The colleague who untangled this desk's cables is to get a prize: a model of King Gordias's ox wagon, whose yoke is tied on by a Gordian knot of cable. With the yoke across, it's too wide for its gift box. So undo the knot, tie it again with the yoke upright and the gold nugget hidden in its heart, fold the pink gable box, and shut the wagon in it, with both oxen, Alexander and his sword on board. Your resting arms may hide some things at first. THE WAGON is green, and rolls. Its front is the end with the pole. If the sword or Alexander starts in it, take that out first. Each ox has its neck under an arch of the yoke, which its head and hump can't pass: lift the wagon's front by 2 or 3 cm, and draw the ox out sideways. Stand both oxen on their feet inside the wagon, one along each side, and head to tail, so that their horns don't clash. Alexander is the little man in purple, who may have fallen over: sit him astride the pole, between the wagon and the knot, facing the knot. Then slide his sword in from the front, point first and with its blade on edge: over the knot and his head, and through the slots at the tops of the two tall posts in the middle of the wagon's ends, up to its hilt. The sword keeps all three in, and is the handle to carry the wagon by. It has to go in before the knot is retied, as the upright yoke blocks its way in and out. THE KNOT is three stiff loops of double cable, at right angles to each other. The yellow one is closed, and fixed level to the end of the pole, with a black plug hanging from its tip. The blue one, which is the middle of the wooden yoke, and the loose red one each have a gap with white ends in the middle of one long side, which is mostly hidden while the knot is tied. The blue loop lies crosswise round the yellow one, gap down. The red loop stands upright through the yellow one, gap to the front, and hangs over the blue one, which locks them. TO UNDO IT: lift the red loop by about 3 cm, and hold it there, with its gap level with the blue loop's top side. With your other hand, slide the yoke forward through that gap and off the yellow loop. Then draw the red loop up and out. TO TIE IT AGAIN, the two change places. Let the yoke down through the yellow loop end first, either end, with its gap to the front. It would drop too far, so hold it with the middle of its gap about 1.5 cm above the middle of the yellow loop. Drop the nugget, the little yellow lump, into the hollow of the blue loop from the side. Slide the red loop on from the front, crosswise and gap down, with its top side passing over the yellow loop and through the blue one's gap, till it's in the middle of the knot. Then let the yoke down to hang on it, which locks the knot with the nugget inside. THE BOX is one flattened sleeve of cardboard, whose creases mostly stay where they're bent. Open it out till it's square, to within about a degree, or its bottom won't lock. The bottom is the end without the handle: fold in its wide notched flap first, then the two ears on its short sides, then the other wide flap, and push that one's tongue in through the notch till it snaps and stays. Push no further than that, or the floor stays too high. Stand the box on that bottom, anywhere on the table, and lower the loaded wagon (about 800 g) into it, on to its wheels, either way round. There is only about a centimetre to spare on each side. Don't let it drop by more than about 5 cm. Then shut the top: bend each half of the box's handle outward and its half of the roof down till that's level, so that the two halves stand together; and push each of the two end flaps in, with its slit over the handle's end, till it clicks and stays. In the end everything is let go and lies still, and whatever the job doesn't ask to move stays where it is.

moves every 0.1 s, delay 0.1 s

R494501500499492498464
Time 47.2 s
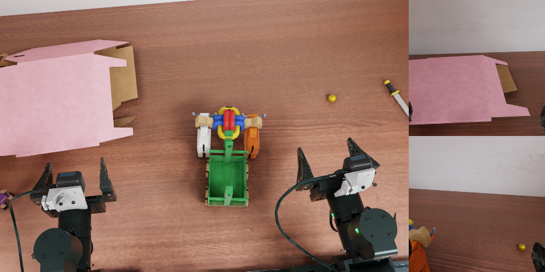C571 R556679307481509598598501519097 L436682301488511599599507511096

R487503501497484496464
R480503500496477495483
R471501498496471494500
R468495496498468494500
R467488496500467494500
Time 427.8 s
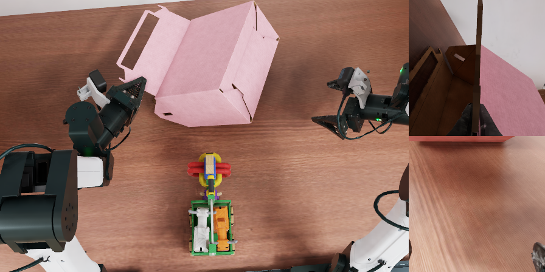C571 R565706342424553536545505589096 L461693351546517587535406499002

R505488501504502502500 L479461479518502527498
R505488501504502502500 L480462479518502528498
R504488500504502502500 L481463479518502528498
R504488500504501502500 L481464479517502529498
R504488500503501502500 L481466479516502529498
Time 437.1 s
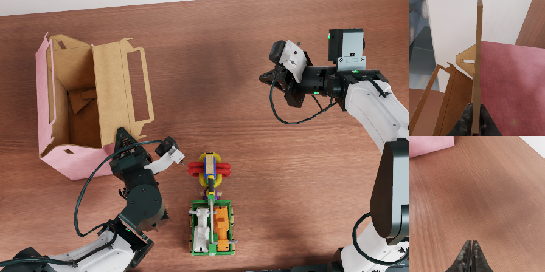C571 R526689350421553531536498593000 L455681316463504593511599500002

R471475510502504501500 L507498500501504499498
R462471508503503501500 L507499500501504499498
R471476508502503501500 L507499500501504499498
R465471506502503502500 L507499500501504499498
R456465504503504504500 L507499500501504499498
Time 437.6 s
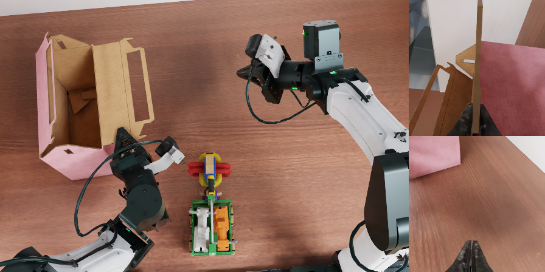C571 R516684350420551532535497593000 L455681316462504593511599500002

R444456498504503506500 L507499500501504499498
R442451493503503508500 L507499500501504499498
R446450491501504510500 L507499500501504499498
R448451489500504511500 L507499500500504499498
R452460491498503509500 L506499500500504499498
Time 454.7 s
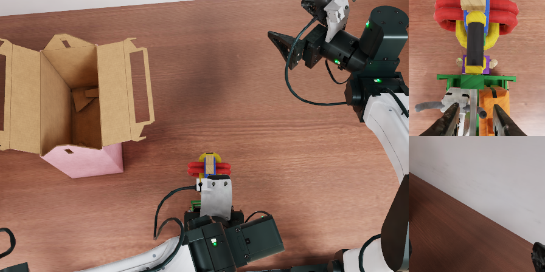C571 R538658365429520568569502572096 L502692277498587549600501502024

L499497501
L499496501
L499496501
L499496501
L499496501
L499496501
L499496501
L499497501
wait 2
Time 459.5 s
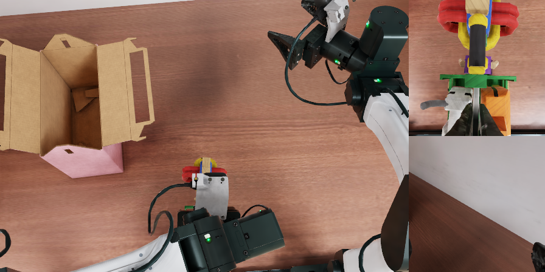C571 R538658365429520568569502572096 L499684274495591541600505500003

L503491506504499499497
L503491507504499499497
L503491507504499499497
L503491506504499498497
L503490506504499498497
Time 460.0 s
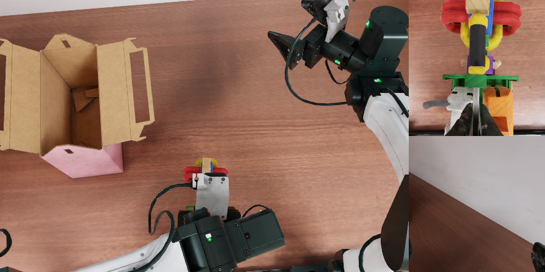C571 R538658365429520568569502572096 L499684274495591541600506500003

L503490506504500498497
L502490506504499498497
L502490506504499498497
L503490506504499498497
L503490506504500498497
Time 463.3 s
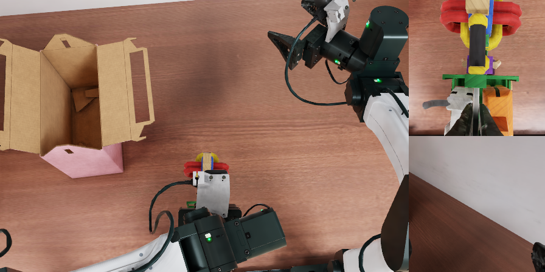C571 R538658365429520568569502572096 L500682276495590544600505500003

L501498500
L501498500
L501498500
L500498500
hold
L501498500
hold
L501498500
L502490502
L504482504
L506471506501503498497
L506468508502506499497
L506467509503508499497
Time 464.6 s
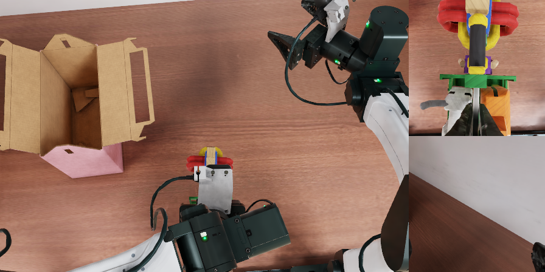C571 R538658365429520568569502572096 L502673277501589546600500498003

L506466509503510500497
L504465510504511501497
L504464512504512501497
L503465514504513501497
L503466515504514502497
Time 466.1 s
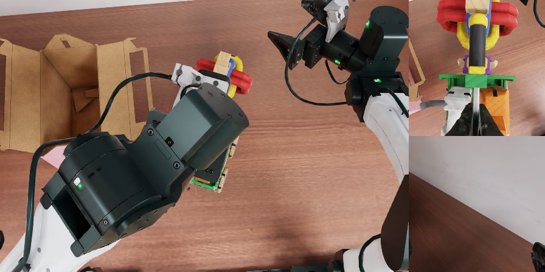C571 R538658365429520568569502572096 L497629299521578559594499467003

L481493523500503498497
L479497522499502498497
L477500520499502498497
L477499518499502497497
L477498518499502496497
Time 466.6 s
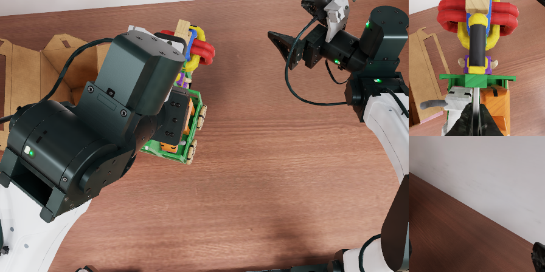C571 R538658365429520568569502572096 L481627311515578561596502474003

L477498518500502495497
R485501495500496500500 L482497516500503495497
R471501491500493500500 L487496515501504495497
R459501487500490500500 L491496514501504494497
R465501489500491500500 L500498511500505494497
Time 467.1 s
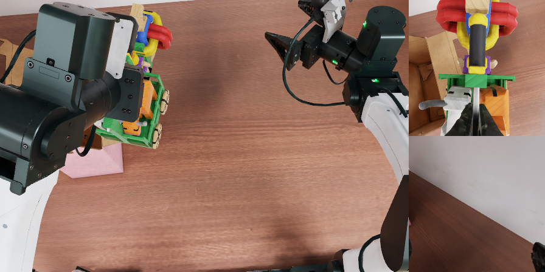C571 R535658364427520566567502574096 L468627316510578561598503480003

R465501488500491500500 L501499512500505494497
R462501487500490500500 L497499514500504494497
R453501484500487500500 L492498516500503494497
R465501488500490500500 L498498513501504494497
R466501487500491500500 L497499511501503494497
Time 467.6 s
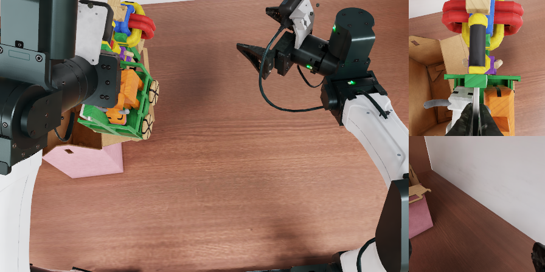C571 R519658359419520555556502583096 L460627321508578561599503484003

R463501486500490500500 L494499511500502494497
R454502481500487500500 L489499514500501494497
R466501487500491500500 L498499512501503494497
R467502487500491500500 L496500509501501494497
R464502486500490500500 L491500508501499493497
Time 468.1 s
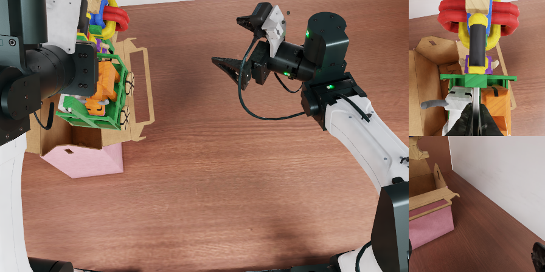C571 R508658353414520546548502588096 L453627324504579562599503489003

R462502485500489500500 L483500508501495493497
R466502487500490500500 L481501508501493493497
R478501495501494500500 L483501507502493494497
R485499499501496500500 L485501507502493494497
R489499501501497500500 L489502507502494494497
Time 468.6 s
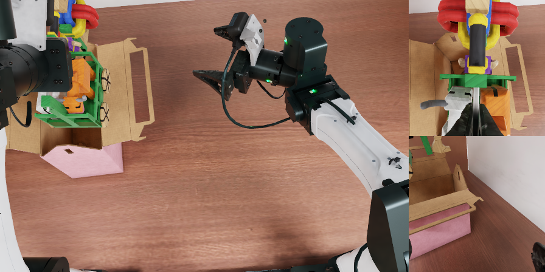C571 R498659348410521538539503592096 L442627325497579562600503502003

R490499502 L496503507501497493497
R490499502 L499503507501498493497
R490499502 L499503507501499493497
R490499501 L499503507501498494497
R490499501 L499503508502498494497
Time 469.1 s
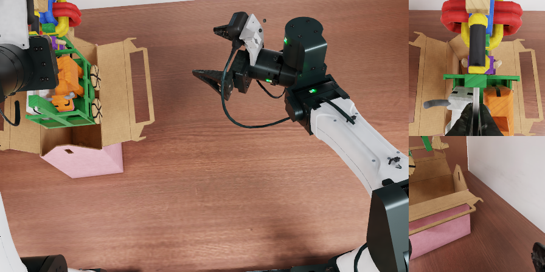C571 R498659348410521538539503592096 L437626325492578562599503510003

R490499501 L501503508502499494497
R490499501 L499504508501499494497
R490499501 L499505507501499494497
R490499501 L501505507501499494497
R493500501 L503505508501500494497
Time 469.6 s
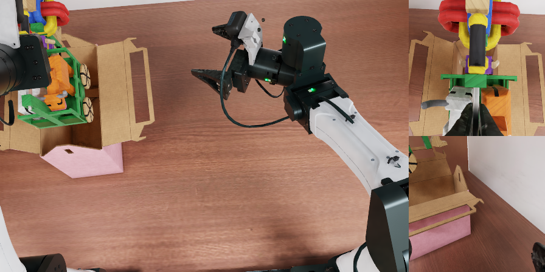C571 R497658348409520537539502592096 L434626325489578562599503514003

R496501500 L505505508501501494497
L505505508501501495497
L505505508501502495497
L506505508501502495497
L506505508501502494497
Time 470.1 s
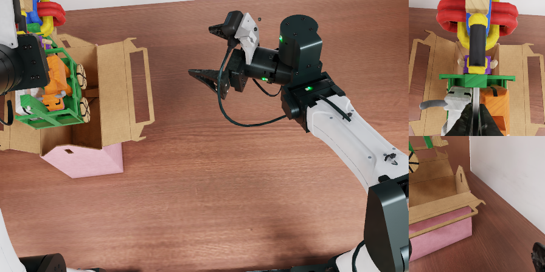C571 R496658348409520536537502593096 L433626325489578562599502515003

L506505508500502494497
L507505508501502494497
L507505508501502494497
L507505508501502494497
L507505508501502494497
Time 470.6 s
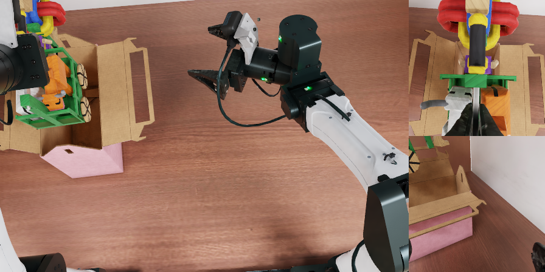C571 R496659348409520536537502593096 L433626325488578562599502515003

L507505508501502494497
L507505508501502494497
L507505508501502495497
L507505506500502495497
L506504503499502496497
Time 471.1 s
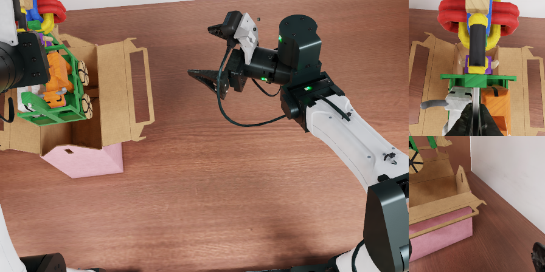C571 R496658348409520536537502593096 L433627326489577562599501516003

L505503502500502496497
L505503502500502496497
L505503502500502497497
L506503502500503497497
L506502502500502497497
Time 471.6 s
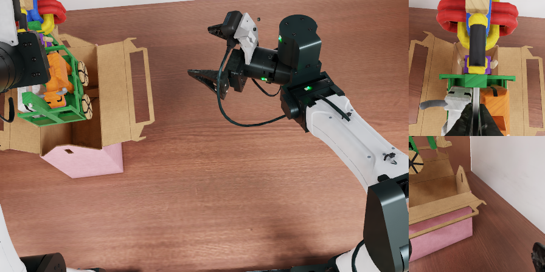C571 R496659348409520536537502593096 L433627326489578562599501516003

L506502502500502497497
L505501502500502497497
L505501502500502497497
L500505502498502499497
L494509501495502500497
L495515503493502500497
L498517505493503499497
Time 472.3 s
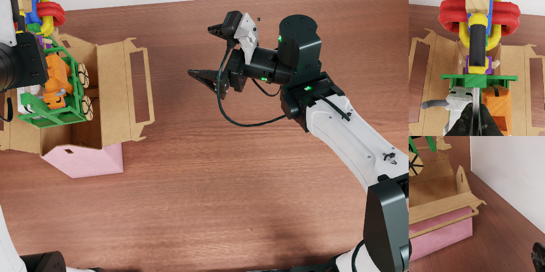C571 R496659348409520536537502593096 L431629326489580559599501517003

L502514507496504499497
L503509505498503498497
L504511504497503498497
L504512505497503498497
L504514505496503498497
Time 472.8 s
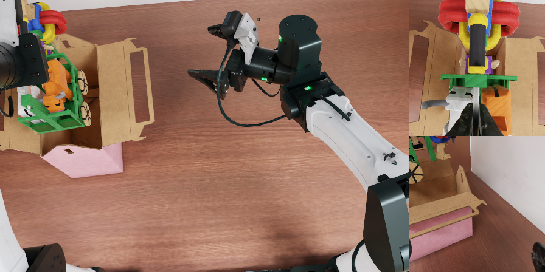C571 R496659348409520536537502593096 L430633327489582556599502517003

L504515506496503498497
L504515506495503497497
L504514506496503497497
L504511505497503498497
L504508502498503498497
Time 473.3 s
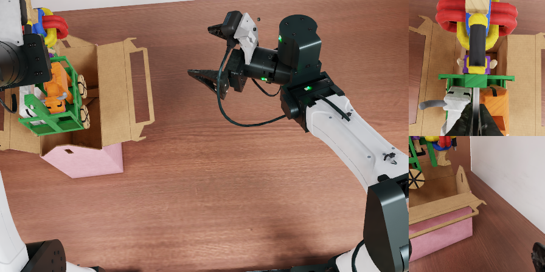C571 R496659348409520536537502593096 L430636328489584553599502517003

L505506502498503498497
L505505502498503498497
L505505502498503498497
L505505502499503498497
L505504501499503498497
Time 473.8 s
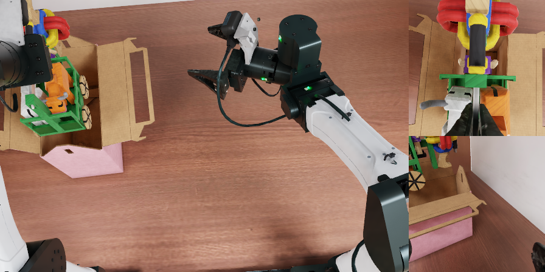C571 R496659348409520536537502593096 L430637329489585552599503517003

L505504501499503498497
L505504501499503498497
L505504501499503498497
L505504501499503498497
L505504501499503498497
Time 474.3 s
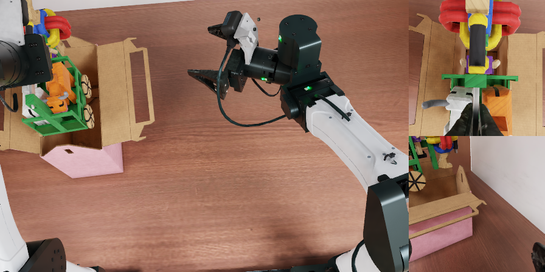C571 R496658348409520536537502593096 L430637329489585552599502517003

L504503501499503498497
L504502501
L503502501
L502502501
L501502500
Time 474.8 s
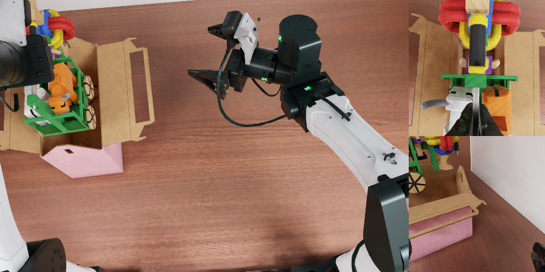C571 R496658348409520536537502593096 L431637329491585552599501514003

hold
hold
hold
hold
hold
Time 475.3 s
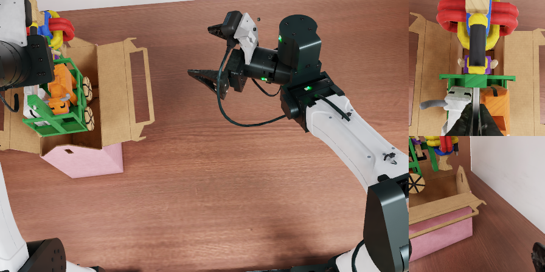C571 R496658348409520536537502593096 L431638329492585551599501514003

hold
hold
hold
hold
hold
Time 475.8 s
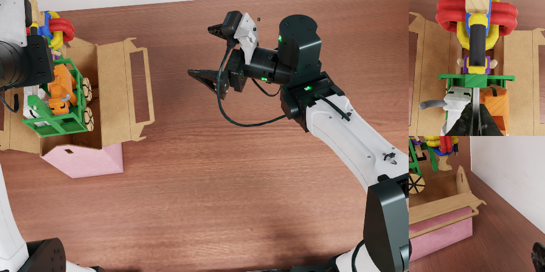C571 R496658348409520536537502593096 L431638329492585551599501514003

hold
hold
hold
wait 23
L500510502497500499497
L500521503494500497497
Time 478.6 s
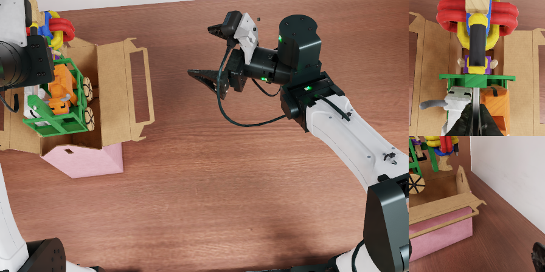C571 R496658348409520536537502593096 L431638329492586551599501514003

L499522501495500497497
L499518498497500497497
L499520497
L500523495
L500525492
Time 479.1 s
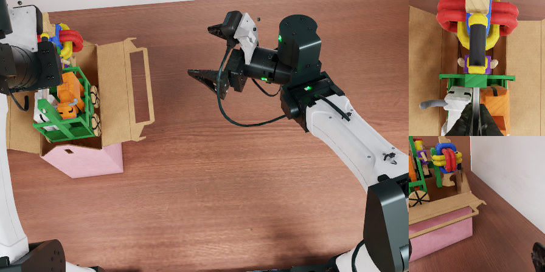C571 R496658348409520536537502593096 L431651331495589546599499514003

L500524489
L503522491502501500497
L506522492
L502523494502500500497
L498525494501499501497
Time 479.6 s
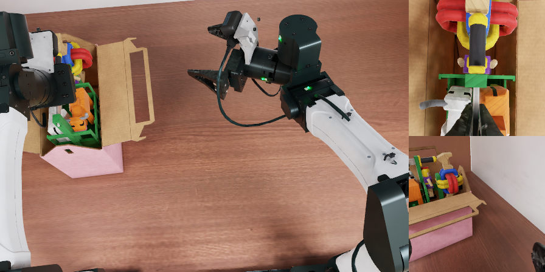C571 R496658348409520536537502593096 L431666330495589546599499514003

L497525496
L498525497
L498523497
L498520497
L498510496
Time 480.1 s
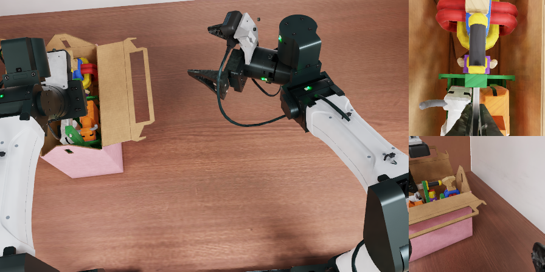C571 R496658348409520536537502593096 L431680331495589545599499514003

L499506496
L498504497503499501497
L498503498503499501497
L498502497
L498500497
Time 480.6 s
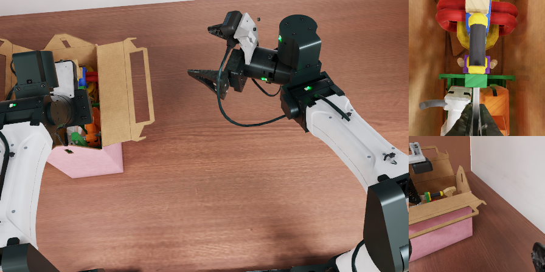C571 R496658348409520536537502593096 L431688331495589545599499514003

L498500497
L498502497
L498505497
L498508498
L498509498
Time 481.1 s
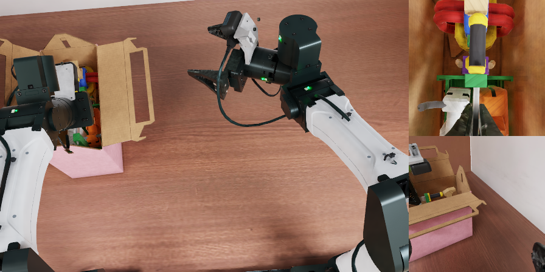C571 R496658348409520536537502593096 L432688331495587548599498514003

L498510497
L498510496497499501497
L498509496497499501497
L498509496497499501497
L498509495497499501497
L498509495497499501497
L498509495497499501497
L498509495497499501497
L498509495497499501497
L498509496497499501497
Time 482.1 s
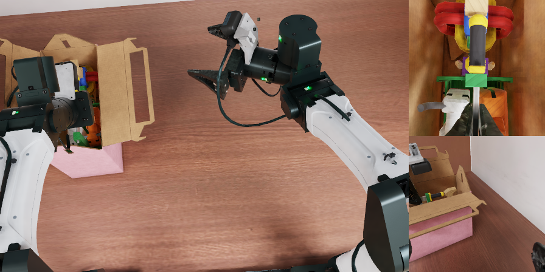C571 R496658348409520536537502593096 L432688331495587549599497514003

L498509496497499501497
L497507497
L497506498
L497506498
L497505498
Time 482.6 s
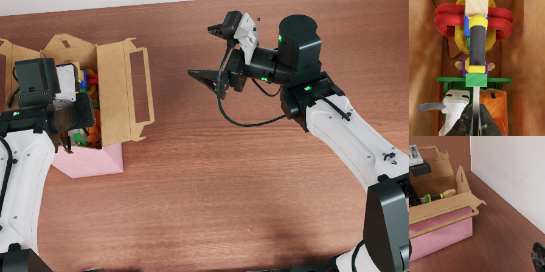C571 R496658348409520536537502593096 L432689331496587549599497514003

L497505498
L497505498
L497505498
L497505498
L497505498
L497505498
L497505498
L497504499
L497504499
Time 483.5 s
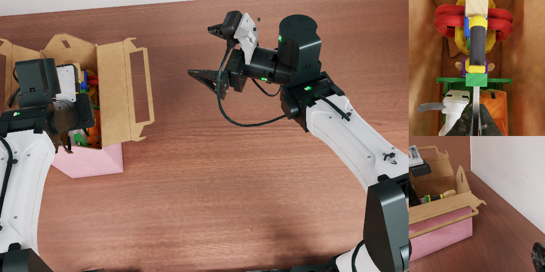C571 R496658348409520536537502593096 L432689330496587548599497514003

L497504499
L497504499
L497504499
L497503499
L497503500
L498503500
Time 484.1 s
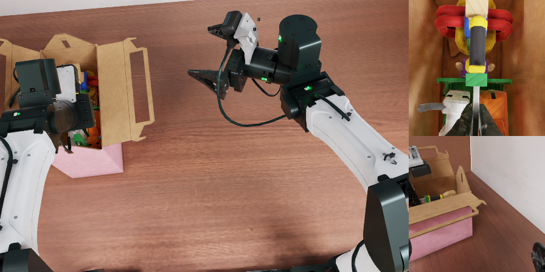C571 R496658348409520536537502593096 L432690330495588548599497515003

L498503500
L498503500
L498503500
L498503500
L498503500
L499502500
L499502500
L499502500
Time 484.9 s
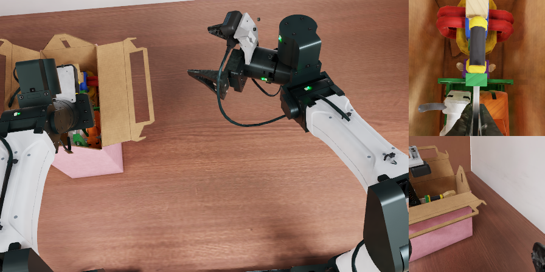C571 R496658348409520536537502593096 L431690330494588548599498515003

L499502500
L499502500
hold
L500501500
L500500500500500500497
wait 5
L500500500500500500515
L500500500500500500515
L502500499500500499511
L505498499500501497500
L507498499501501496500
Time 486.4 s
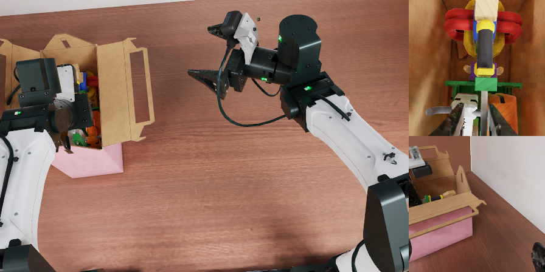C571 R496658348409520536537502593096 L429690331490587548599502516017

L507498499501501495500
R494511499500496500460 L508482499501501495500
R489523497500492500460 L508467498500501495500
R485532496499489500460 L508455500502501495500
R484537493499487500467 L507444507506501496500
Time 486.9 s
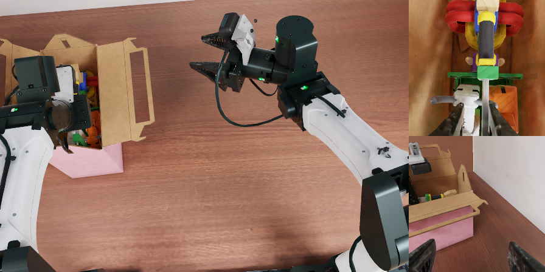C571 R493663349407520531532502595045 L429686329491589544599502516017

R483536491499486500480 L507443505505501496500
R484535490499486500495 L507445504505501496500
R483535489499485501500 L504447504505501495526
R483533490501485501500 L500450502504501493526
R484529491501486501500 L500454502504501492512
